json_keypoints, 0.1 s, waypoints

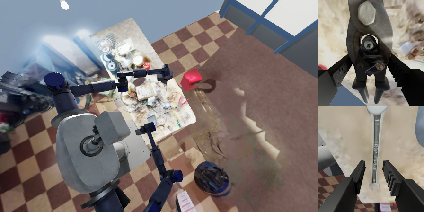R 268 -11 16, 0 1 -100, 97 -26 -1, 26. L 676 339 19, 5 4 -100, -93 37 -3, 50. Camera 337 -114 1144, 13 22 -97, 86 -51 1
{"right": {"points": [268.3, -11.4, 135.9, 245.5, -4.7, 16.1, 290.2, -16.9, 15.8]}, "left": {"points": [670.4, 333.9, 138.7, 643.8, 351.7, 17.8, 708.9, 326.0, 20.0]}}

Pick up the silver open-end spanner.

{"right": {"points": [268.5, -10.6, 146.9, 245.6, -4.1, 27.0, 290.2, -16.3, 26.7]}, "left": {"points": [671.7, 335.3, 138.8, 663.0, 344.1, 18.6, 689.7, 333.6, 19.3]}}
